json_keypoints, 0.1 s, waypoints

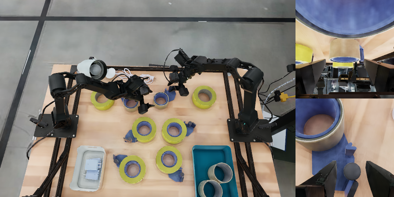R 222 -95 48, -17 54 -82, 95 32 1, 35. L 142 12 66, 12 -75 -65, 99 15 0, 79. Camera -305 20 1040, 42 1 -91, 2 -100 0
{"right": {"points": [242.6, -159.9, 147.1, 195.4, -103.8, 48.1, 248.0, -86.2, 48.5]}, "left": {"points": [127.7, 102.0, 143.9, 190.5, 19.1, 66.2, 92.9, 3.9, 66.3]}}

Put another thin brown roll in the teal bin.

{"right": {"points": [242.3, -160.5, 140.9, 195.2, -104.3, 41.9, 248.3, -87.0, 42.3]}, "left": {"points": [128.1, 101.6, 144.9, 191.0, 19.1, 66.7, 92.5, 3.8, 67.0]}}
